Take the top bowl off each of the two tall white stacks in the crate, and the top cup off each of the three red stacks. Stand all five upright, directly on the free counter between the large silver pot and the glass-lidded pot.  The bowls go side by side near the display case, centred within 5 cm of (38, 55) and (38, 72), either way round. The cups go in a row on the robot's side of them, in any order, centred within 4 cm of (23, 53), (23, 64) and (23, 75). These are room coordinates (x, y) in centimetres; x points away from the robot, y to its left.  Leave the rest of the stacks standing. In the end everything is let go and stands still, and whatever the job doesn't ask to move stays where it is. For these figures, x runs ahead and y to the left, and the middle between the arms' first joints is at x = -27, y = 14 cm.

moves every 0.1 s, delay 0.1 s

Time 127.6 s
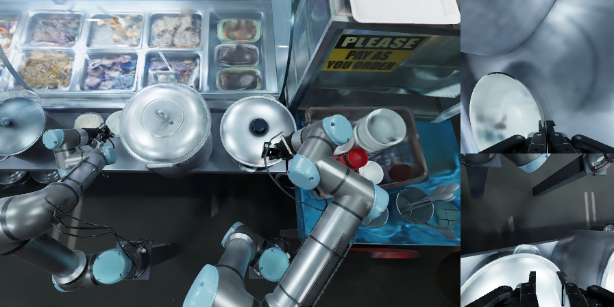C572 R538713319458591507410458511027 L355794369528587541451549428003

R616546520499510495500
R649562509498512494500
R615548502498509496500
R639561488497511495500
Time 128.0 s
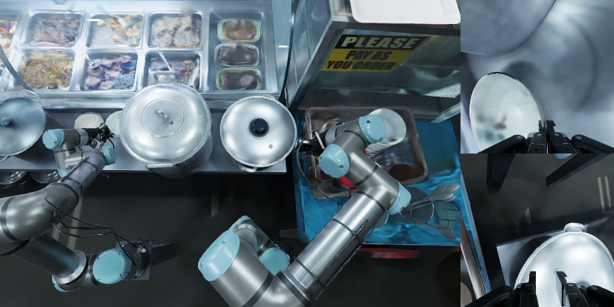C572 R574727326464593510409463521027 L355794369528587541451549428003

R604547487498508497500
R617555475497510496500
R613555467497509497500
R588544472498507498500
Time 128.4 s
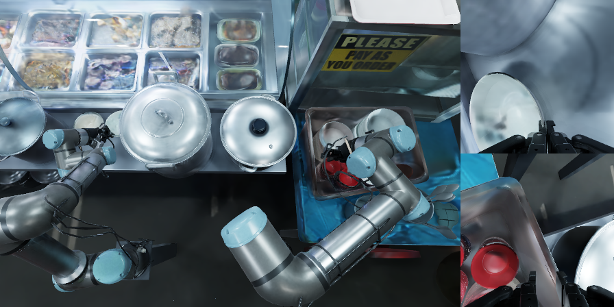C572 R602739322468594511410466528027 L355794369528587541451549428003

R570537474498506498500
R543524482499504499500
R525515488
R513508493
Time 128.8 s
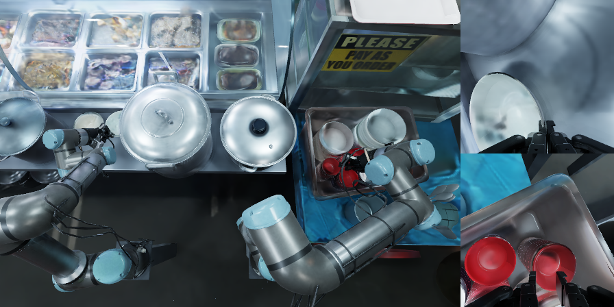C572 R618747317470595511411468533027 L355794369528587541451549428003

R506505496
R502503498
hold
hold
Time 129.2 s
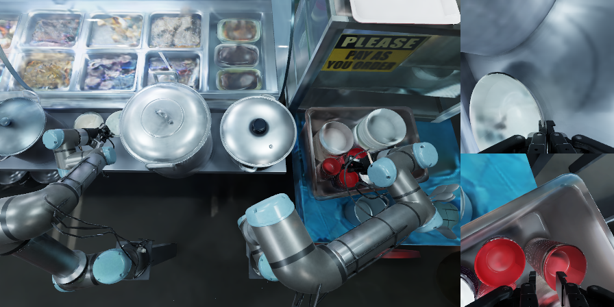C572 R620748316470595511411468534027 L355794369528587541451549428003

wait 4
R497504502 L500505500
R495510502 L500510500
R494515503 L500515499
R494515503 L500515499
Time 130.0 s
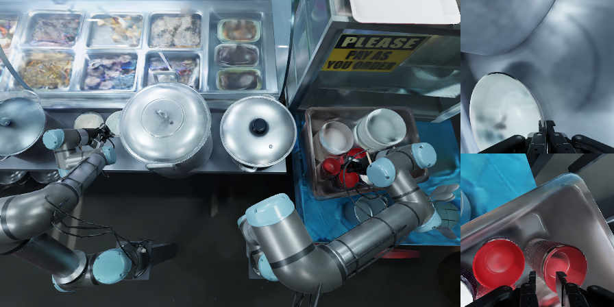C572 R619750316470595511411468534027 L355795369528587541451549428003

R494517503 L500515499
R494519503 L500514500
R495518502 L500513500
R495517502 L500512500
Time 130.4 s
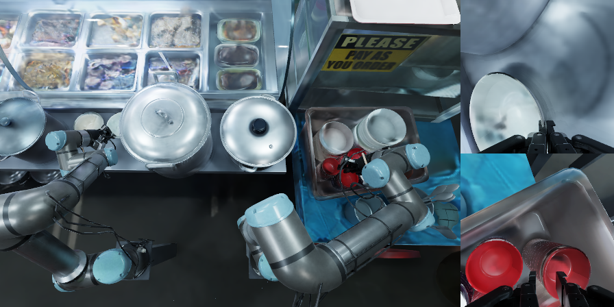C572 R618753316470595511411468534027 L355798369528587541451549428003

R496514501 L500510500
R497511501 L500508500
R498507501500500500473 L500505499500500500522
R499504501500500500473 L500503499500500500522
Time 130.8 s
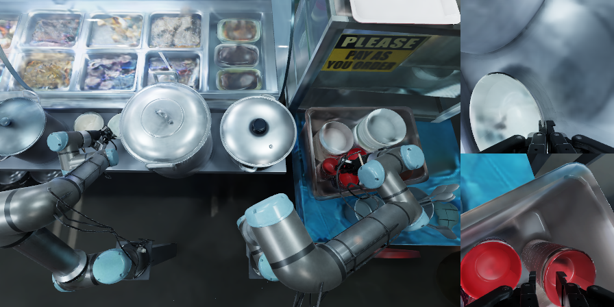C572 R617757317470595511411468534027 L355800369528587541451549428003

R500502501500500500473 L500502499500500500522
L500502499499500500522
R501499500500500500485 L500500499499500500517
R500498500 L499498499
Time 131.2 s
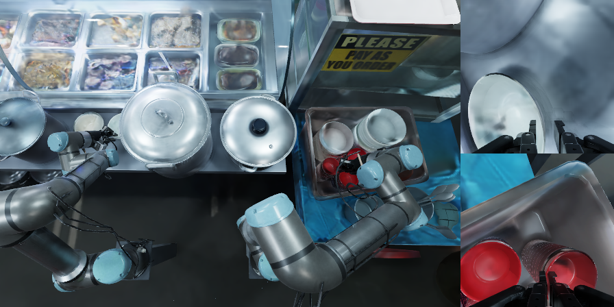C572 R616757317470595511411468534005 L355801369528587541451549428025

R500492500 L499493498
R500486500 L498486498
R500487500 L498486499
R500483499 L497484499
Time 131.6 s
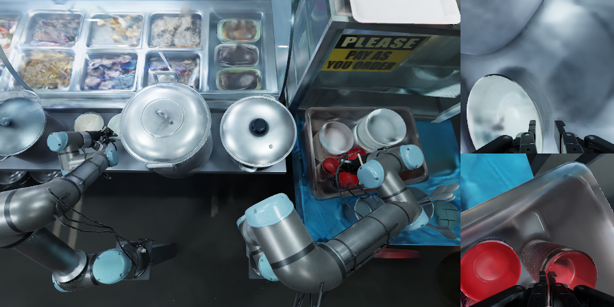C572 R616756317470595511411468534005 L355800368528587540451549427026

R500481498 L497484499
R500481498 L497485499
R500479497 L497482498
R500477497 L497480498
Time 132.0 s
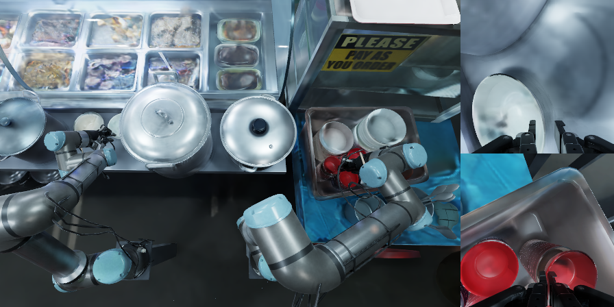C572 R616752317470595511411468534005 L354797368528588540451548427026

R500476497 L497477497
R500477497 L497478497
R501482497 L498482498
R501487498 L499487499
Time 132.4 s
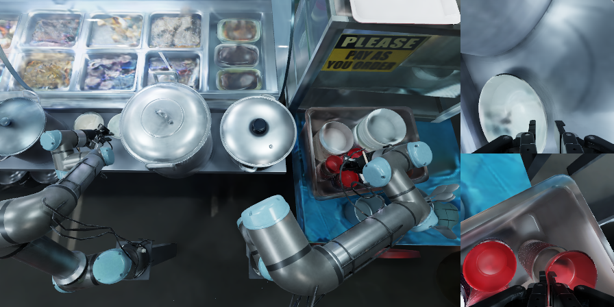C572 R616747316470595511411468534005 L354792367528588540451548427026

R501492498 L499491500
R501495499 L500494501
R501497499 L500496501
R501497499 L500497501
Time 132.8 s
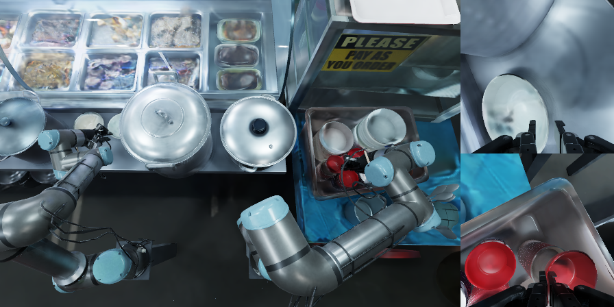C572 R616746316470595511411468534005 L354791366528587540451549427026

R500498499 L500498501
hold
hold
hold
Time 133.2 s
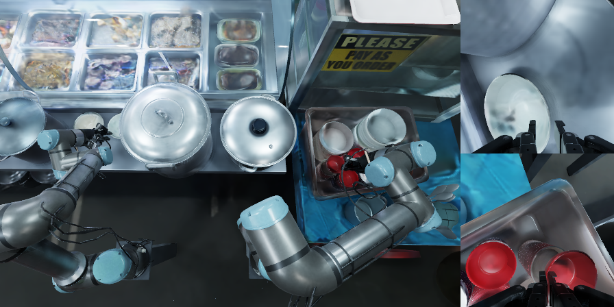C572 R616745316470595511411468534005 L354790367528587540451549428026

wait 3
L502495500
L508478499500500498500
L517453496499499497500
L528424490499499494500
L539397481498498493500
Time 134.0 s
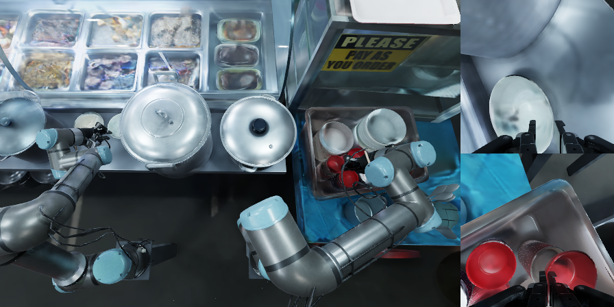C572 R616745316470595511411468534005 L355786366528587540452549427026

L548377469497498491500
L540399471498498493500
L544393460497498492500
L546391448497498492500
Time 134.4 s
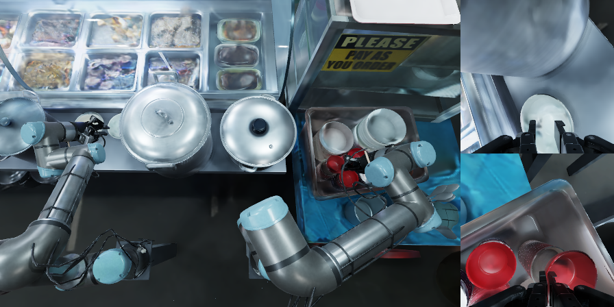C572 R616745316470595511411468534005 L366757360534586539457551426026

L536414456497499493500
L538411447497499493500
L536417442497499493500
L534424441497499493500
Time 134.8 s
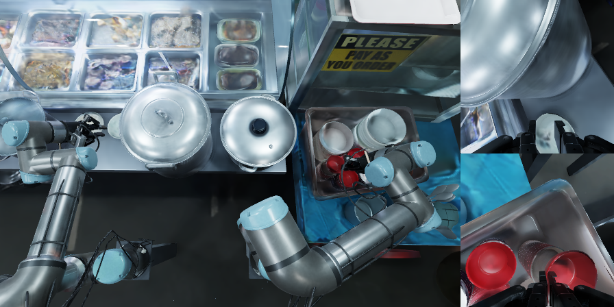C572 R616745316470595511411468534005 L374737350538584538461552424026

L528438449497499495500
L519458463498499496500
L512475477
L507487488
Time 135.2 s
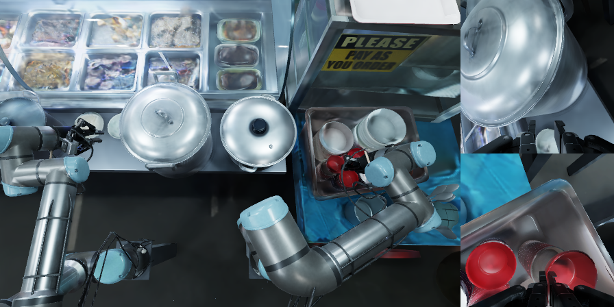C572 R616745316470595511411468534005 L381721338542583536464552422026

L504494494
L502497497
L501499499
L501500499
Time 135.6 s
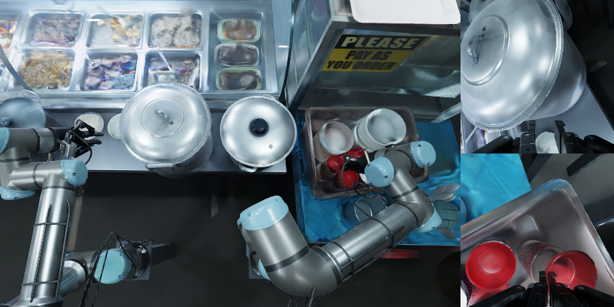C572 R616745316470595511411468534005 L382720336542583536465552422026

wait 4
L507499500499501500500
L527495499498505498500
L557490495495511496500
L591481488493517494500
L623474475489524492500
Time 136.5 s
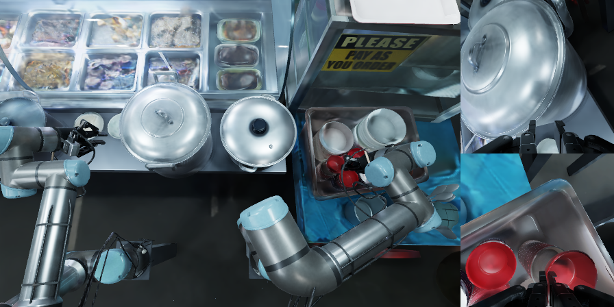C572 R616745316470595511411468534005 L388719336545583533462551423026

L604477477491520493500
L619473462488523493500
L628469445486526493500
L603474451488521495500
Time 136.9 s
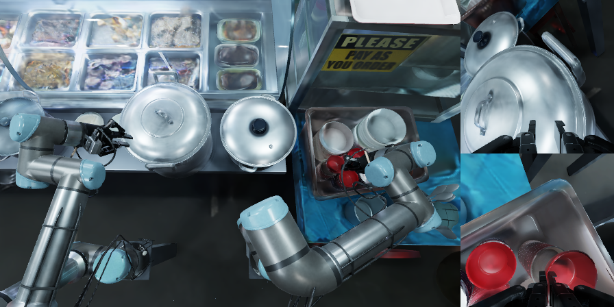C572 R616745316470595511411468534005 L415713330554582517452547426026

L611470434486525495500
L609468420485526496500
L585474433488521497500
L583472423487522498500
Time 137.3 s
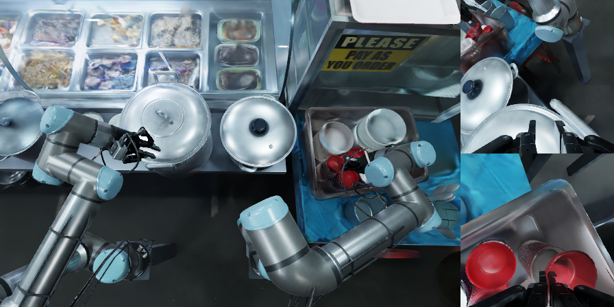C572 R616745316470595511411468534005 L442706316559580496439542432026

L574473421487521500500
L565474422488520500500
L551478434490517501500
L533484454493512501500
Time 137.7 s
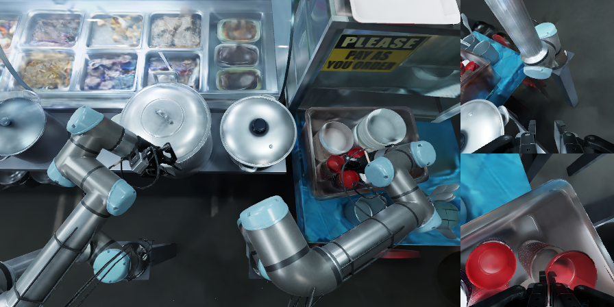C572 R616745316470595511411468534005 L463699295557578475427535441026

L519490472496507500500
L510494485498504500500
L505497493
L502498497
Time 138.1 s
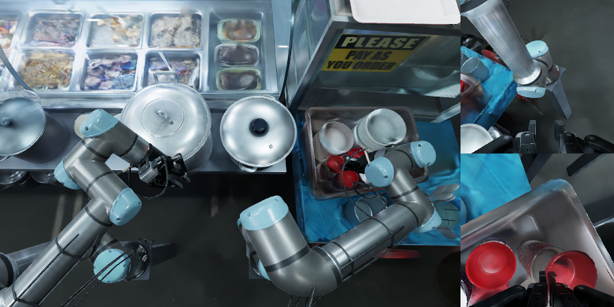C572 R616745316470595511411468534005 L467697289555577469424532444026

hold
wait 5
R496498503
R482493511500499500496
R461485521500497499496
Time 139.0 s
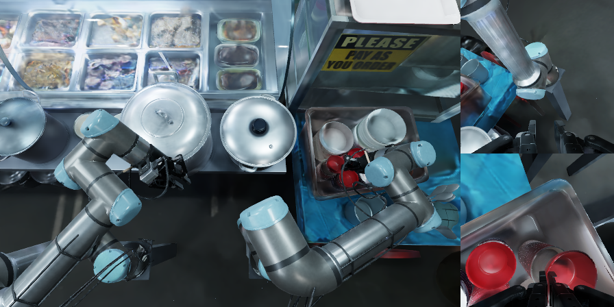C572 R616745316470595511411468534005 L468697288555577468423532445026

R434476532499495499496
R406466539499493498496
R378458541499491498496
R398465531500492499496
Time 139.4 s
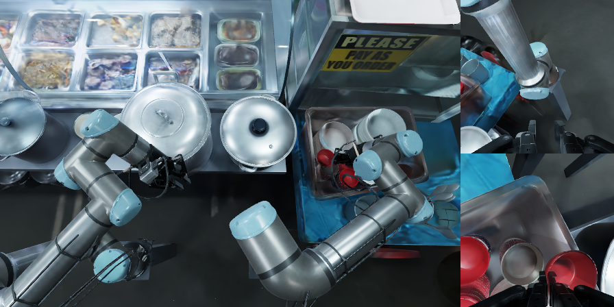C572 R599739324471595509410469530005 L468697288555577469423532445026

R379461525500491499496
R362457515500490499496
R387465509500492499496
R368461497500490499496
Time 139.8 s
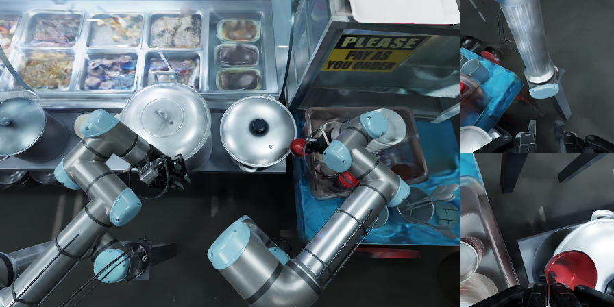C572 R569729330471596507407470523005 L468697288555577469423533445026

R403471494500493500496
R384466481500491500496
R369462466500490500496
R392469468500492500496
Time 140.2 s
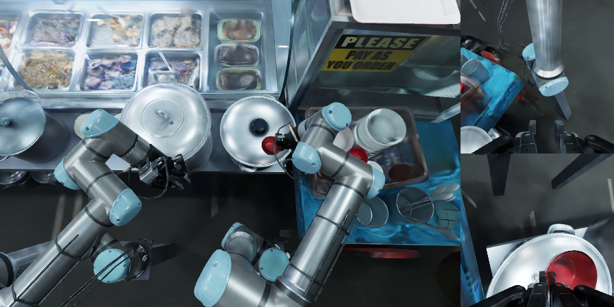C572 R542721328471596504406471516005 L468697288555577469423533445026

R382466453501490501496
R383465440501490501496
R408472449501492501496
R408472438500491501496
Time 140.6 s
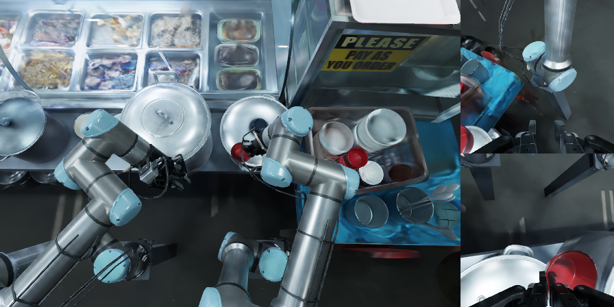C572 R517714318470595503405470509005 L468697288555577469423532445026

R416474432500492501496
R422475428500492502496
R433478432500492502496
R451483445500494502496
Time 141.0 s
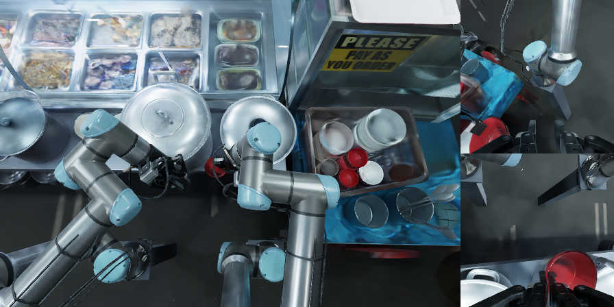C572 R494707301469595501405469502005 L468697288555577469423532445026

R469489463500496501496
R482494478
R491497488
R496498494
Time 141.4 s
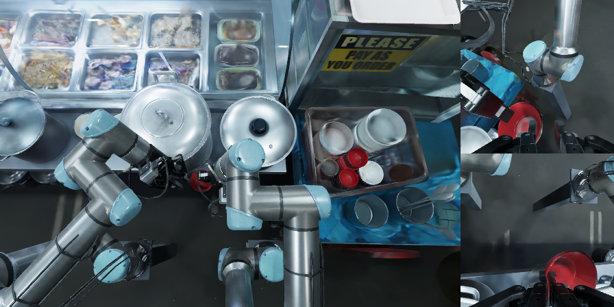C572 R487704292468595500405468499005 L468697288555577469423532445026

R498499497
hold
hold
hold
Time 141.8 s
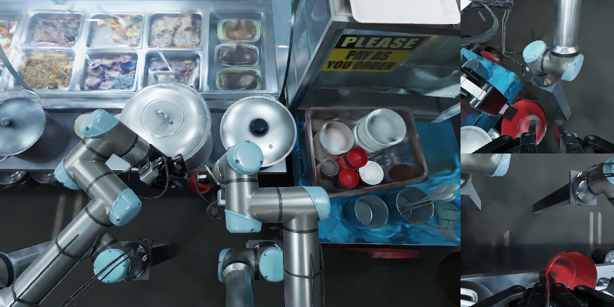C572 R486704291468595500405468499005 L468697288555577469423532445026

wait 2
L503503498500498500500
L505506496500497500500
L507509495500496500500
L508510494500496500500
L508510494500496500500
L507509494500496500500
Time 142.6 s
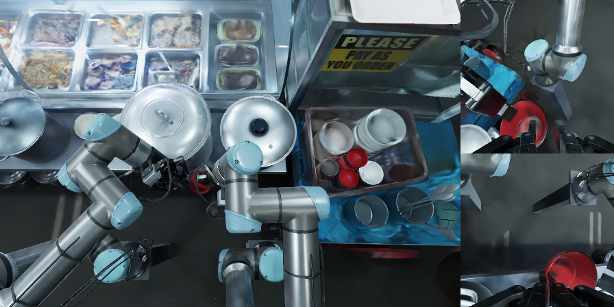C572 R486704291468595500405468499005 L469699287556577470425532442026

L505507495500497500500
L505506496
L505506497
L505506497
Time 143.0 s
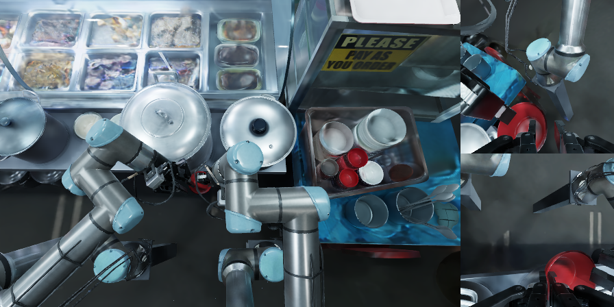C572 R486704291468595500405468499005 L471701286557577471426532440026

L505506497
L504506498
L504505498
L504505498
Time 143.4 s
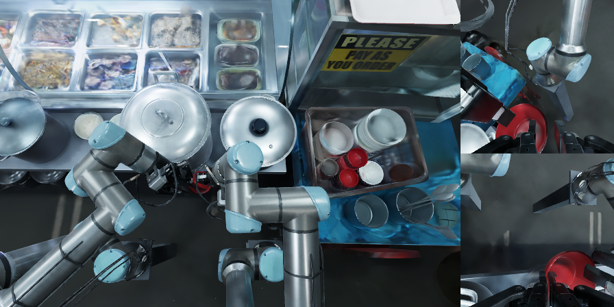C572 R486704291468595500405468499005 L472703286557577472427532440026

L503504498
L503504498
L503503498
L503503499
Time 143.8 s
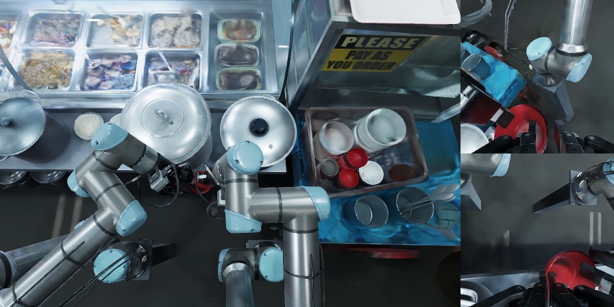C572 R486704291468595500405468499005 L473703285557577472427532440026

L502503499
L502503499
L502503499
L502503499
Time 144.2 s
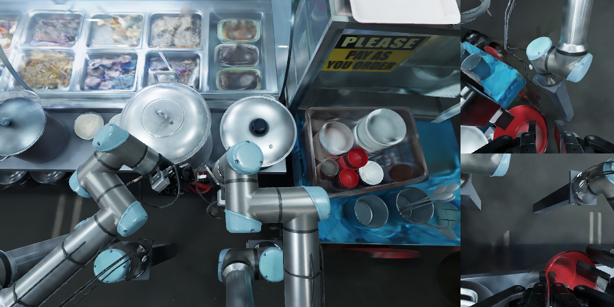C572 R486704291468595500405468499005 L473704285557577472427532440026

L502503498
L503503498
L502503498
L501501499500500500473
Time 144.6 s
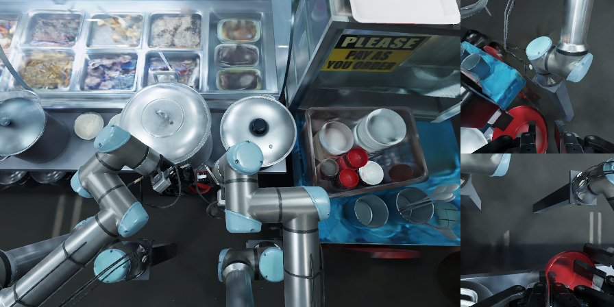C572 R486704291468595500405468499005 L474705285557577472427532440026

L500500500500500500473
L500499500500500500473
hold
L500499500500500500482
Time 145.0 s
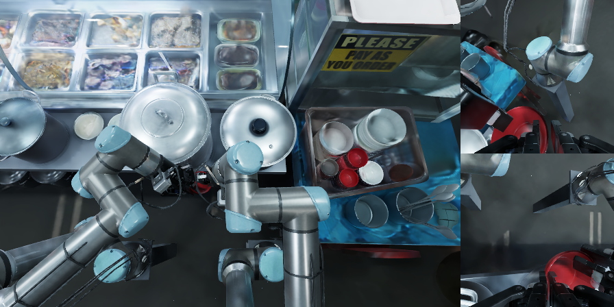C572 R486704292468595500405468499005 L474705284557577471426532440007

L500499500501500500493
L500499500501500500493
L500499500501500500493
R500500500499500500522
R500499500499500500522
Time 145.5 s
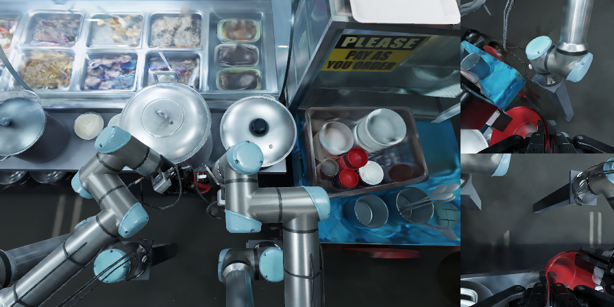C572 R486704292468595500405468499005 L474705284556578472426532440007

R500499500499500500522
R501498500500500500522
R502493500500500500512
R504487500
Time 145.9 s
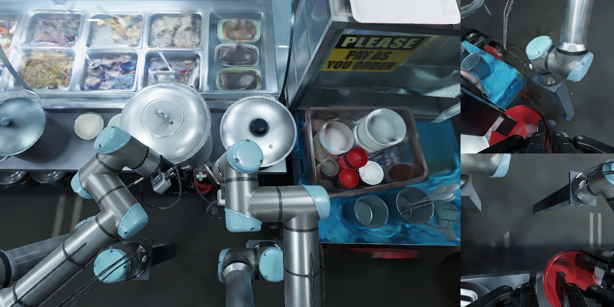C572 R486704291468595499405468499027 L474705284557578472427532440006

R506482500
R507479500
R506483500
R504488500
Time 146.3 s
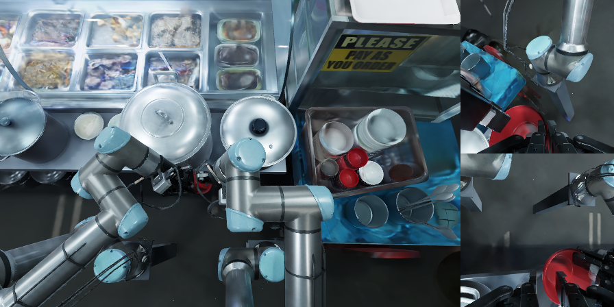C572 R488700291468595499405468499027 L474705284557578472427532440006

R503493500
R501497500
R501499501
hold
